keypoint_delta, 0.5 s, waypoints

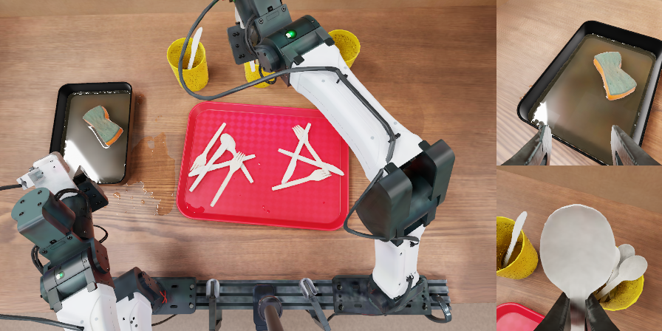R -5 557 444, -21 71 67, 95 -2 32, 10. L -350 627 170, -42 52 75, 87 0 49, 42. Camera 790, -1 96 29, 100 1 0

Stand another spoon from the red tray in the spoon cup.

R499520545568484533552484513 L500500500496500498504501502
